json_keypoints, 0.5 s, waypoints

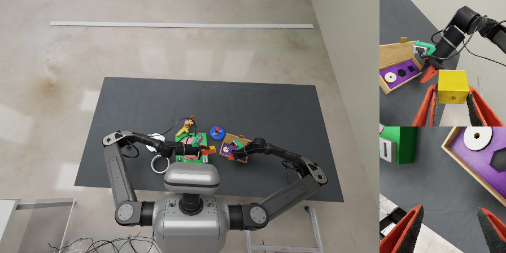R 301 -262 133, -9 36 -93, 33 -87 -37, 59. L 301 -94 318, 7 -96 -27, -71 -24 67, 29. Camera 78 5 1225, 37 1 -93, 3 -100 0
{"right": {"points": [311.9, -305.1, 244.4, 288.1, -227.6, 147.4, 314.1, -296.8, 118.3]}, "left": {"points": [292.2, 21.0, 351.3, 283.6, -100.0, 334.6, 318.1, -88.1, 302.0]}}

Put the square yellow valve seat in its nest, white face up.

{"right": {"points": [295.9, -331.8, 310.2, 270.3, -224.6, 248.1, 274.2, -284.1, 195.1]}, "left": {"points": [292.1, 20.9, 351.2, 285.7, -99.3, 332.4, 315.6, -89.0, 304.1]}}
